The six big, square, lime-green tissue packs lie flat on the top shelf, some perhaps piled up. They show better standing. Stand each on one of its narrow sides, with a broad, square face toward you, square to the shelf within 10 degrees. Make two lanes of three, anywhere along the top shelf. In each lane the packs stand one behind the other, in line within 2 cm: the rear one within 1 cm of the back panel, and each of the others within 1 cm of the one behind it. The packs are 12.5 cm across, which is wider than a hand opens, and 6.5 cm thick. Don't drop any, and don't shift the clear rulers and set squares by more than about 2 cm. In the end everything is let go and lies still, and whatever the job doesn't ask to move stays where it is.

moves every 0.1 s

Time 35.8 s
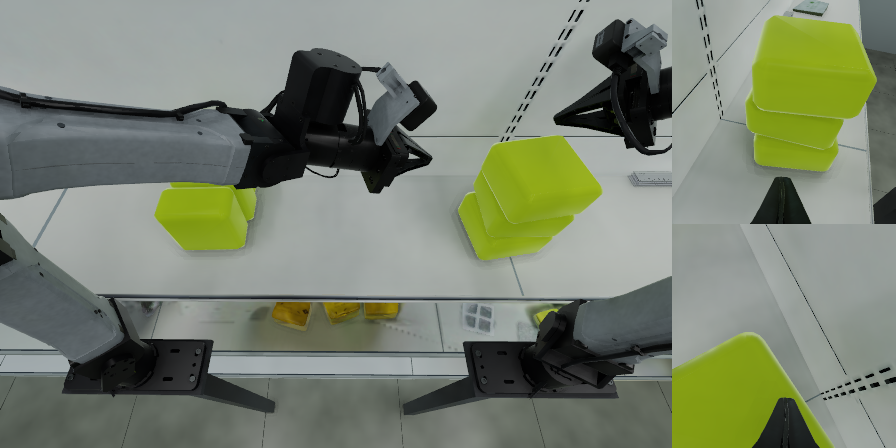C558 R582580341436567538540486591000 L537589331591537518524489404000

R565519500484510498500 L567487512496499493500
R553520497485508497500 L553488511496498494500
R543519494487507497500 L543487510497497495500
R526513492490504498500 L525488509498496496500
R515509491493502498500 L514490507499496497500
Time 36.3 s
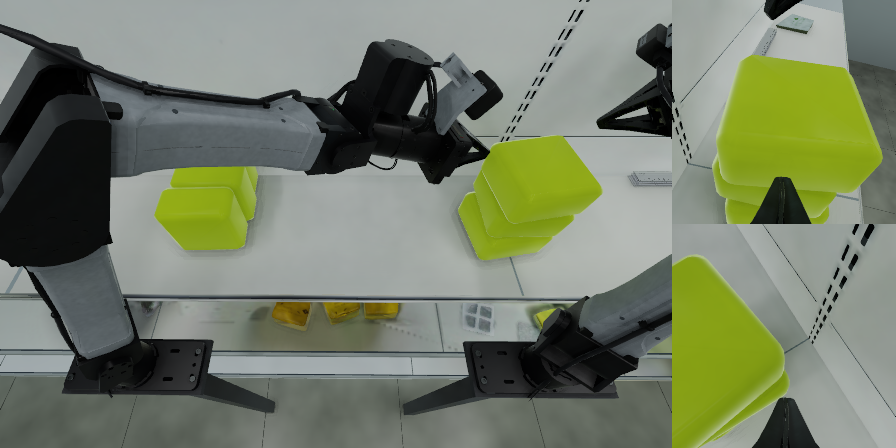C558 R598584344440572535548498588000 L554588332593534513520483403000

R508507490495501499500 L507492507500495498500
R506507490495502499500 L506493507500495498500
R506507490495502500500 L506493507500495498500
R506507490495502500500 L506494507500495498500
R504506492496502500500 L504495506501496499500
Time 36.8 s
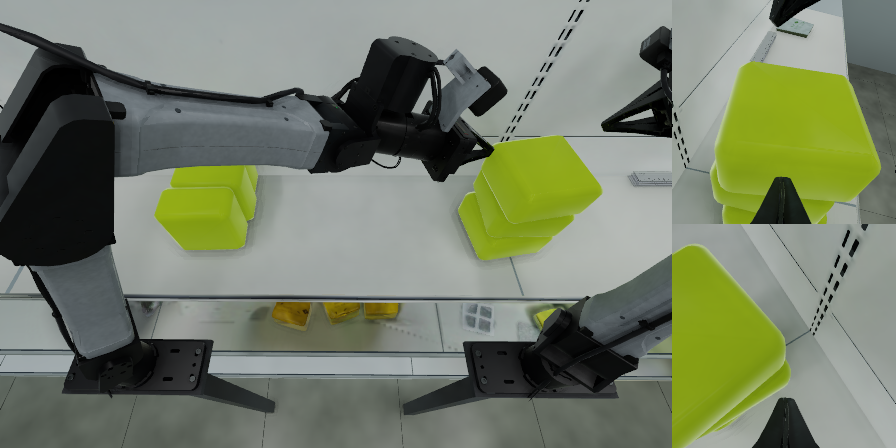C558 R600585343442574534549499587000 L556587333593533514520482404000

R502506494497501500500 L502497505501496499500
R499505496 L501497504
R499504496 L501498502
R498503498
R499501499
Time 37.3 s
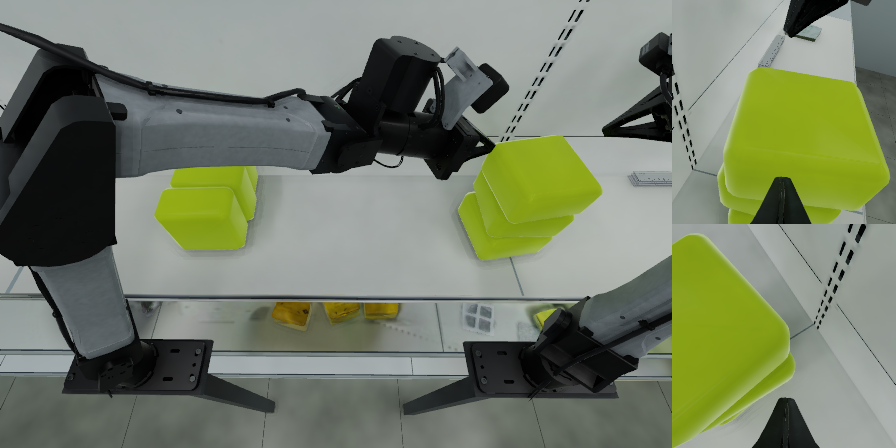C558 R600586342442575532549501587000 L556586334593533517524483404000

hold
hold
hold
R497514500 L502515500
R496529500 L503529501
R494534500 L502544500499502502500
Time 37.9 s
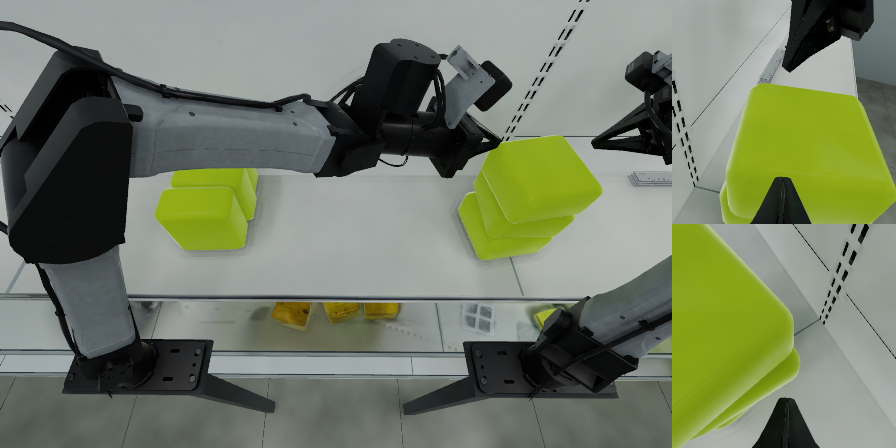C558 R600594341441574531549503587000 L558586335595527518523485404000

R492529499 L499556498497502505500
R486517499 L503552498496501506500
R481508498 L508541498496501506500
R471497496 L512524497497501504500
R465491494 L516508497
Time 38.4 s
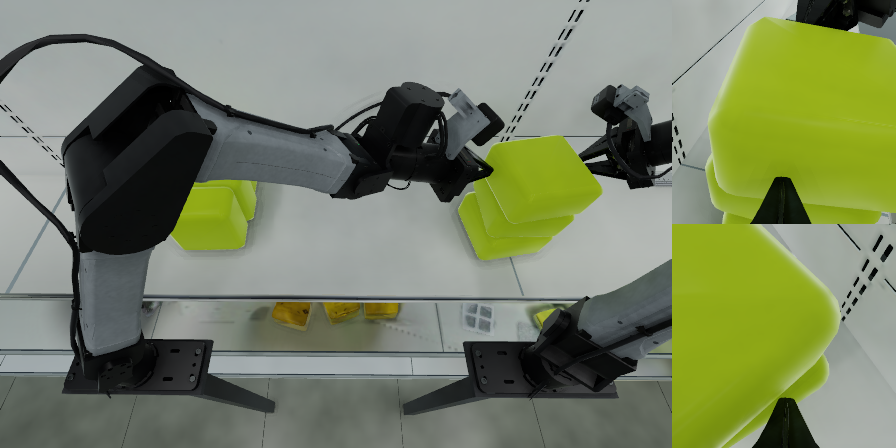C558 R595603339442575532550502587000 L562601336593533516523483404000

R471488496 L512495499
R473488496501501503500 L509493497
R473489498501499507500 L508493496
R473490499501497508500 L507493496
R473489501502496508500 L507491496
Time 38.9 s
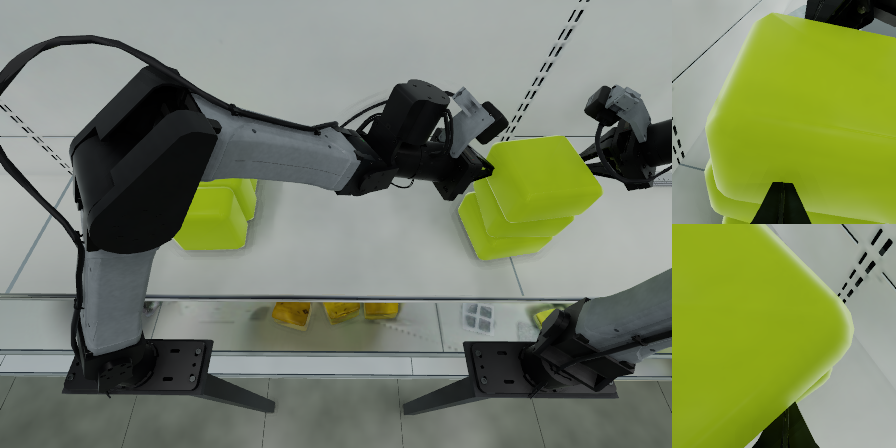C558 R595602338449579534553499584000 L563602336593534516523482404000

R474488501502496508500 L507489496
R473481501503496508500 L508478496
R472473501503496508500 L509467496
R471465502505495508500 L508459496503501498500
R470457505508493508500 L507452496505502497500
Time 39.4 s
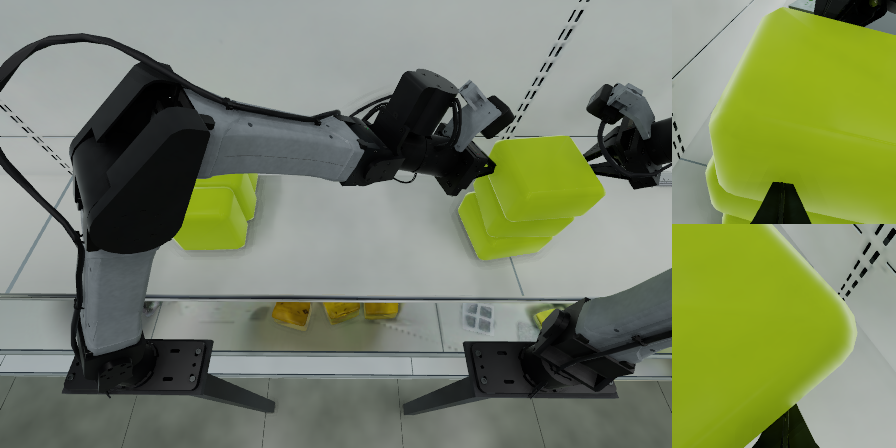C558 R595600337451581531555502584000 L563600337591539515524480405000

R465450507513490507500 L501445496510503498500
R461444509518487506500 L496437496515505500500
R447442512524483504500 L483432499520508502500
R436442515528480503500 L473430502525511503500
R421452517530478502500 L460437505529513504500
